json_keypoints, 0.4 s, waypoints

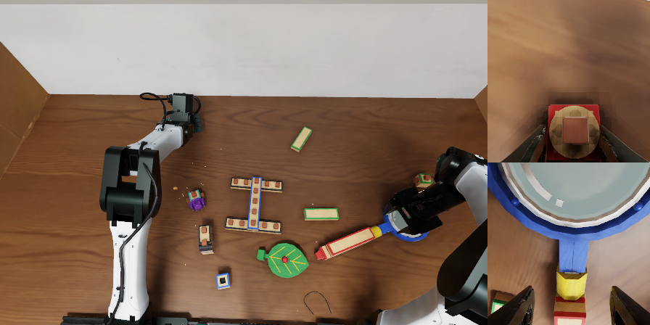R 272 -368 70, -7 22 -97, -92 -40 -2, 48. L 629 243 14, 68 20 -71, 29 -96 1, 31. Camera 54 4 754, 49 3 -87, 3 -100 -2
{"right": {"points": [280.7, -393.6, 187.3, 303.1, -354.2, 71.1, 240.9, -380.9, 69.8]}, "left": {"points": [547.7, 219.3, 98.6, 636.4, 219.1, 13.8, 621.5, 267.9, 13.5]}}

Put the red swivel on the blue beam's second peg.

{"right": {"points": [280.8, -393.6, 187.1, 303.6, -353.8, 71.1, 240.5, -381.0, 69.7]}, "left": {"points": [546.2, 216.9, 115.0, 630.4, 231.5, 30.2, 624.5, 250.7, 30.1]}}
